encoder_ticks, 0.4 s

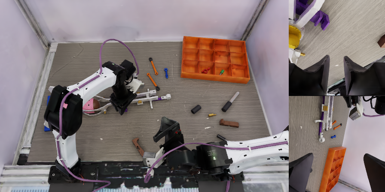R joints 95 51 38 -27 49 -51, 124 -76 205, 70 57 -43, 39 19 90, 89. L joints -33 111 87 -65 9 12, 267 109 77, -8 -13 -99, -70 -70 15, 25. Camera -162 -9 962, 49 1 -87, -1 -100 -2
3134,2633,2476,1737,2610,1468,89,1670,3317,3036,1307,2146,2181,25

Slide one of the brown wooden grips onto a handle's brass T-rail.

3134,2633,2476,1737,2610,1468,89,1636,3280,2996,1291,2222,2429,25
